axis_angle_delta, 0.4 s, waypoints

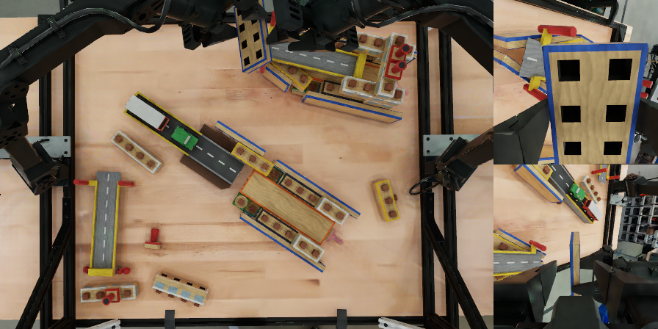R 207 -63 283, -14 66 -74, -3 74 67, 45. L 262 -7 232, 3 -73 -68, 15 -67 73, 63. Camera -3 -2 851, 2 0 -100, -1 -100 0

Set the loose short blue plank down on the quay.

right position: -0.7 3.3 -3.9; rotation: 0.73 0.01 0.68 0.8; gripper: 4.4
left position: 0.0 0.0 0.0; rotation: -0.51 -0.73 -0.45 0.1; gripper: 2.3
